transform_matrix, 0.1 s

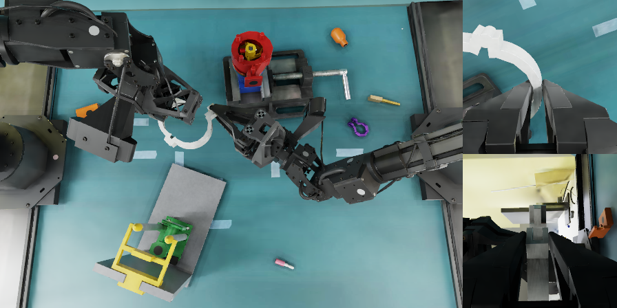R 52 31 162, 61 79 -1, -1 0 -100, 17. L 53 129 167, 0 1 -100, 40 92 1, 7. Camera -142 2 673, 23 2 -97, -1 -100 -2
right matrix: 0.790 -0.015 0.613 0.052 -0.613 -0.003 0.790 0.031 -0.010 -1.000 -0.012 0.162; gripper: 0.017
left matrix: -0.918 0.397 -0.005 0.053 0.397 0.918 0.013 0.129 0.010 0.010 -1.000 0.167; gripper: 0.007

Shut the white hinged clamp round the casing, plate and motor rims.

right gripper: 0.005
left matrix: -0.972 0.234 -0.016 0.051 0.233 0.972 0.011 0.139 0.018 0.007 -1.000 0.167; gripper: 0.000
